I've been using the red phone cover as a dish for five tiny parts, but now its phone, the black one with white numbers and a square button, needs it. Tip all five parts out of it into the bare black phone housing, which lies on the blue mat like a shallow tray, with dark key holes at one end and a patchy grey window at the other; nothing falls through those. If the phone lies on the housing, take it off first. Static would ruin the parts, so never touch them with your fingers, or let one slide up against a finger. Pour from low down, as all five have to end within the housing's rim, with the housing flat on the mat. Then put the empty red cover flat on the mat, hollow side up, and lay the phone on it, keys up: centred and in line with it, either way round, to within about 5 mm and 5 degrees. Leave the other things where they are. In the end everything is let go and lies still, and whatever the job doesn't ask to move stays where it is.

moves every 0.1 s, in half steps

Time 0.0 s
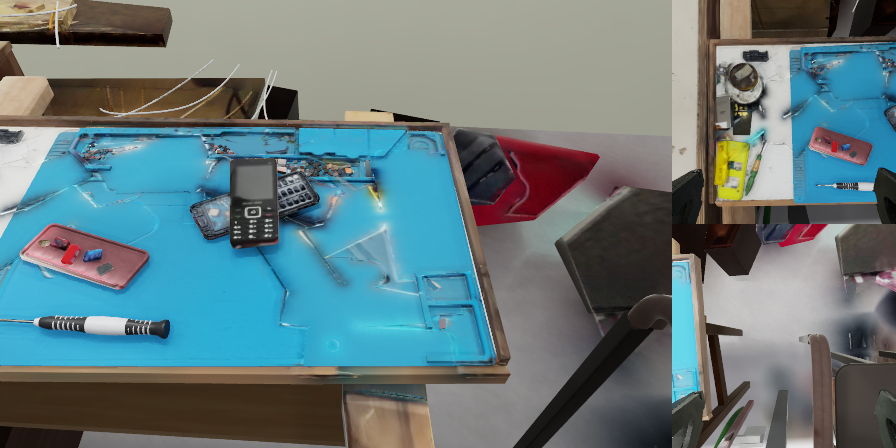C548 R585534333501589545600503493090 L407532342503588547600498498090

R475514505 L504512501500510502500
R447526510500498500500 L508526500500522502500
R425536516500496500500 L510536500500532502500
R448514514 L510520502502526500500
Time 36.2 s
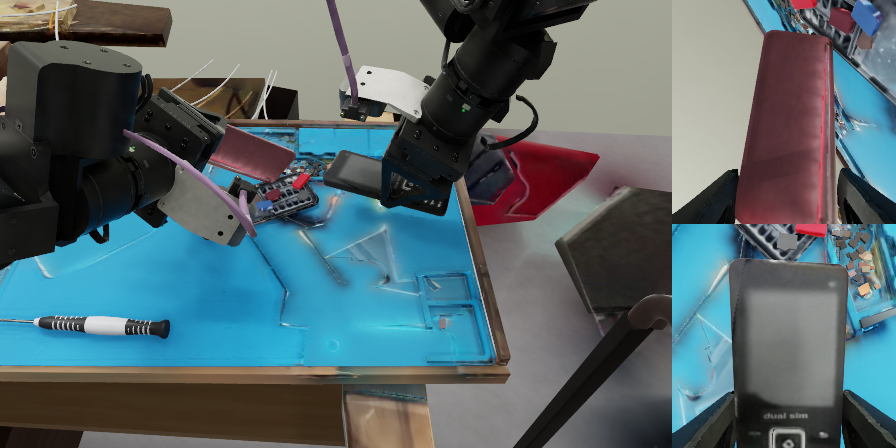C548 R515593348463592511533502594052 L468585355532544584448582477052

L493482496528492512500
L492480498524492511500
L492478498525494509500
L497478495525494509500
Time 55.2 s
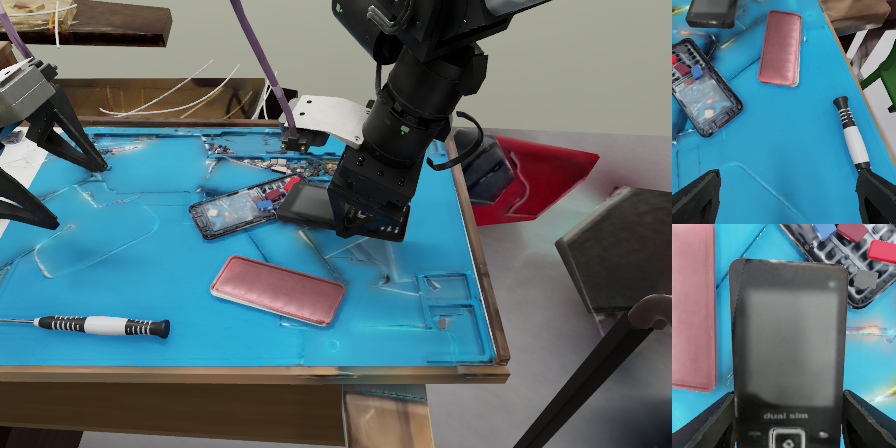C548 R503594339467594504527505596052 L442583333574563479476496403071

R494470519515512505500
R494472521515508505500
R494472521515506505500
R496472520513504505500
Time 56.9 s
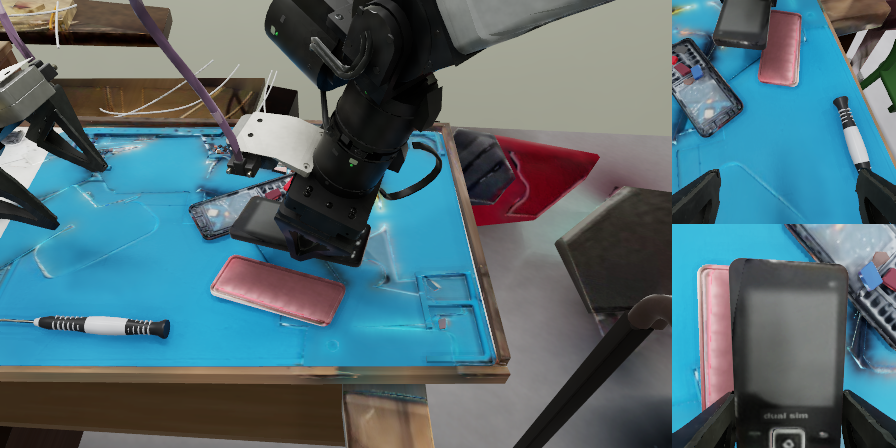C548 R491594331467594511529499596052 L442583333574563479476496403071

R476520467
R484524476
R491528484
R491532484
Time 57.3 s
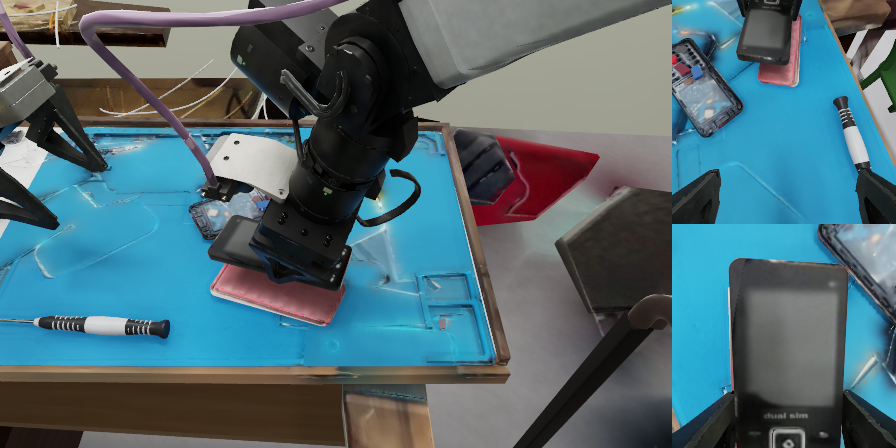C548 R488595327466593512530498595052 L442583333574563479476496403071

R491532484
R494530487
R502536492
R507542493497502493500
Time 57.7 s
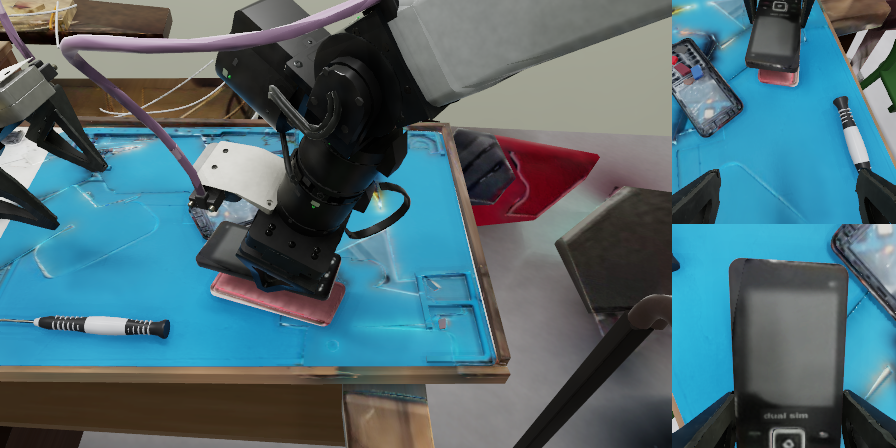C548 R485596325465593514531498595052 L442583333574563479476496403071

R509546494497500493500
R508550491497500493500
R508548491495500493500
R508542491495500493500
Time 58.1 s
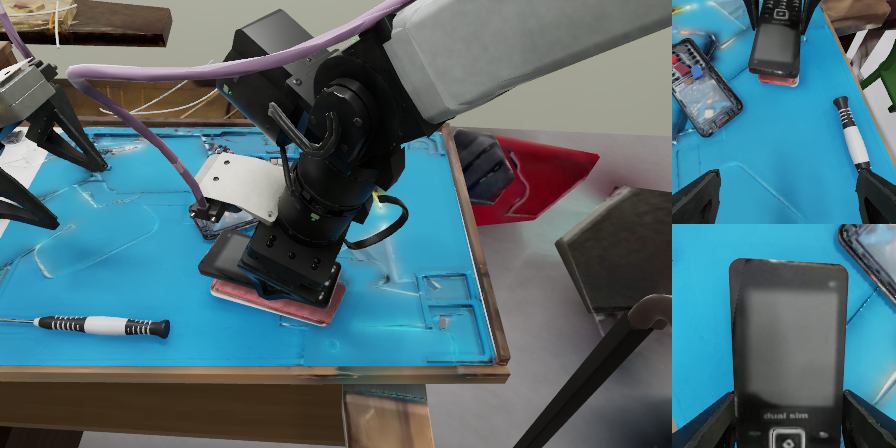C548 R485599324465593514531497595052 L442583333574563479476496403071

R507536493497500495500
R507530493497500495500
R509530494497500495500
R509528494495500493500
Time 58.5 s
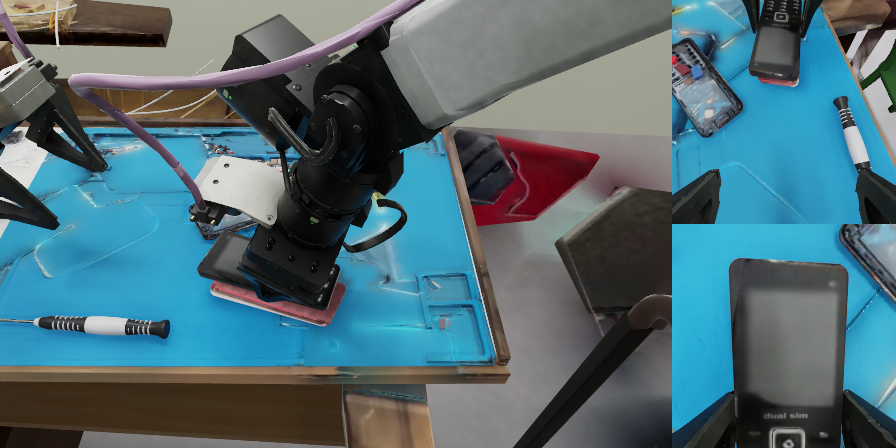C548 R485599324465593514531497595052 L442583333574563479476496403071

R509528494495500493500
R509526494495500493500
R507518495
R505510497
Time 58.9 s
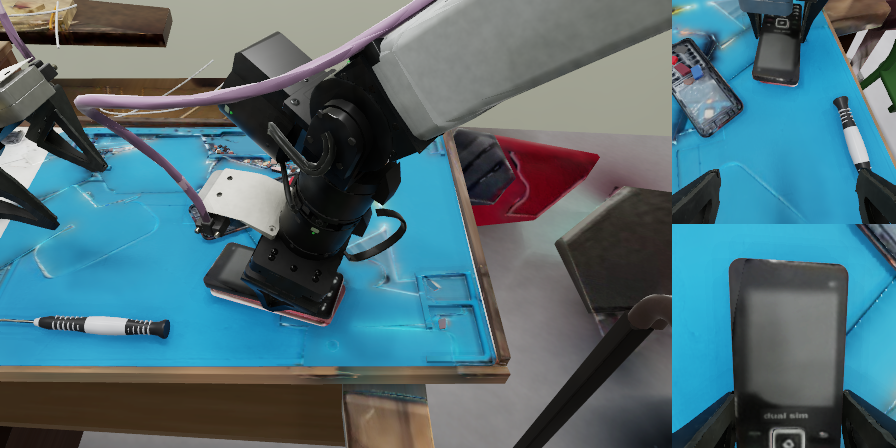C548 R486603324467594513531498595052 L442583333574563479476496403071

hold
hold
hold
R502500498500500500520
R502500498500500500520
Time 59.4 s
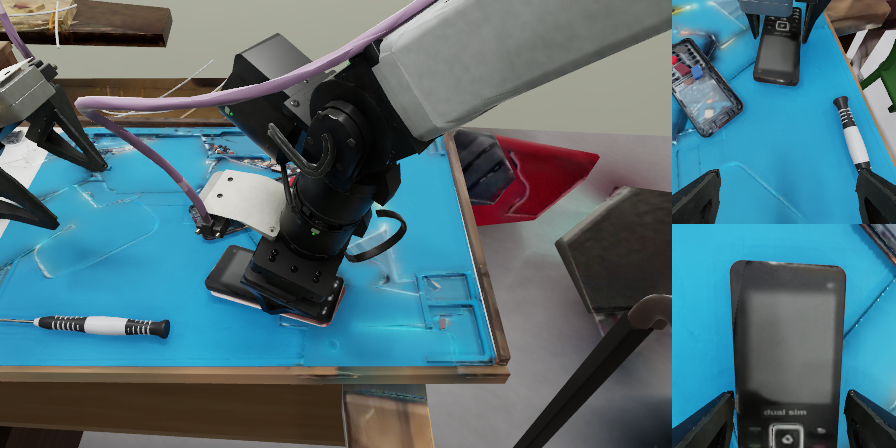C548 R486603324468594512531498595064 L442583333574563479476496403071

R502500498500500500514
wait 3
R509466504500502500500
R517432505500504500500
R547412509502510502500
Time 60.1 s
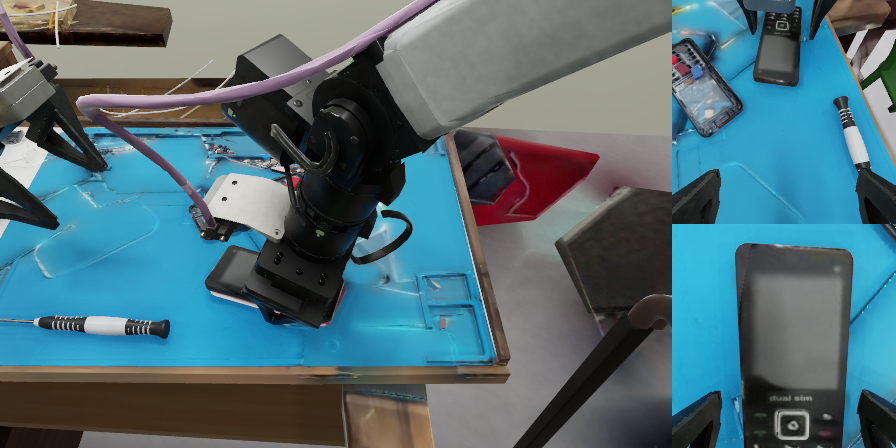C548 R488601322469594511531499595071 L442583333574563479476496403071

R570396516503516505500
R588410520503520505500
R602442510498520500500
R598470499495516497500
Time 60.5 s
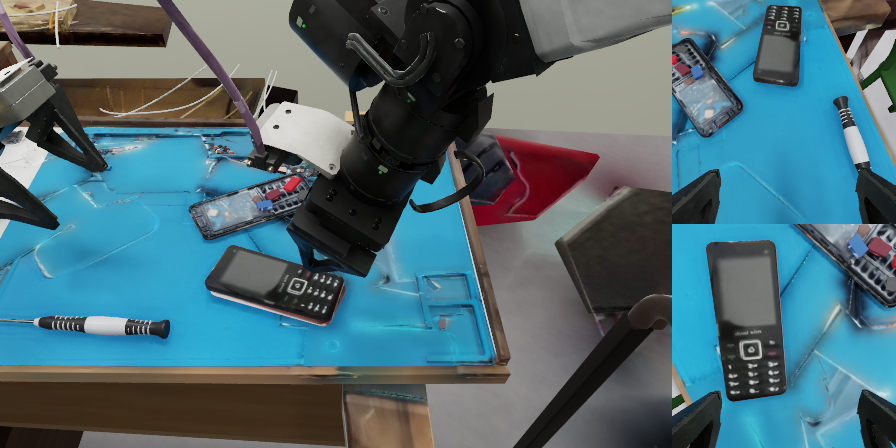C548 R498588326466592518540497592071 L442583333574563479476496403071

R573482494495510497500
R558478495496508499500
R545474497
R545476497498504502500
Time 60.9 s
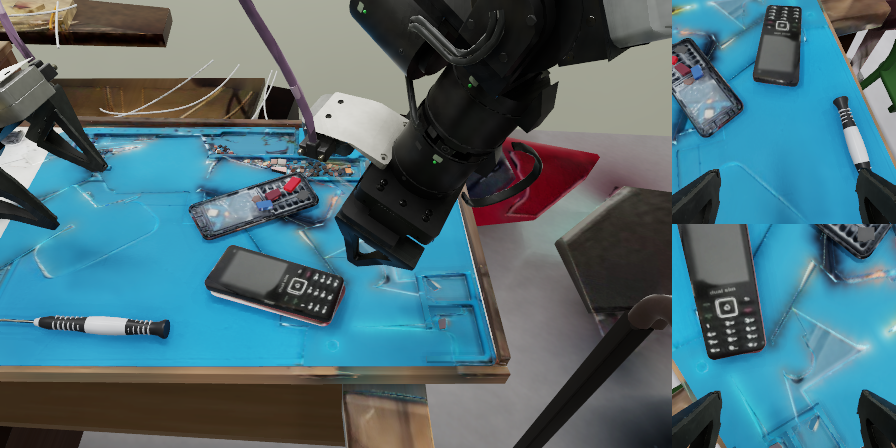C548 R509586327469593519547497588071 L442583333574563479476496403071

R542478496
R536482493498502502500
R530482494
R525484495498500502500
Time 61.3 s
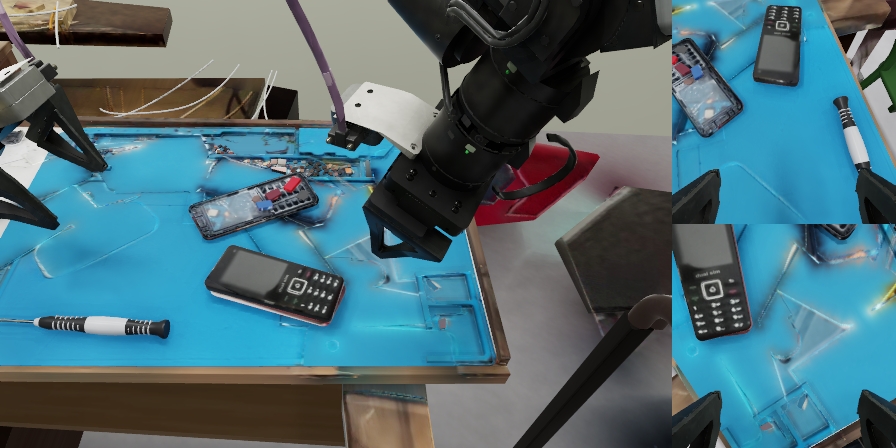C548 R513584327470593520550498587071 L442583333574563479476496403071

R524484494500500502500
R524484494
R524484494500500502500
R517484495
